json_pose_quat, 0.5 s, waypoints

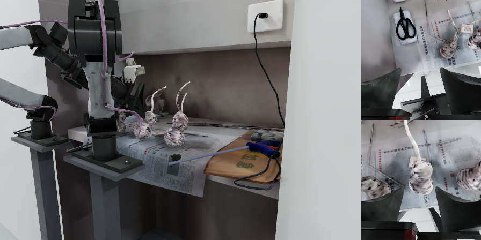R 207 -86 103, 85 -11 -51, -13 -99 -1, 69. L 176 167 188, 79 -17 -59, -21 -98 0, 86. Camera -408 -727 258, 79 58 -20, 59 -81 0
{"right": {"position": [0.207, -0.086, 0.103], "rotation": [0.029, 0.867, -0.058, 0.494], "gripper": 0.069}, "left": {"position": [0.176, 0.167, 0.188], "rotation": [0.046, 0.888, -0.095, 0.448], "gripper": 0.086}}

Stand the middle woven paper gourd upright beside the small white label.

{"right": {"position": [0.261, -0.097, 0.080], "rotation": [0.040, 0.867, -0.063, 0.493]}, "left": {"gripper": 0.087}}
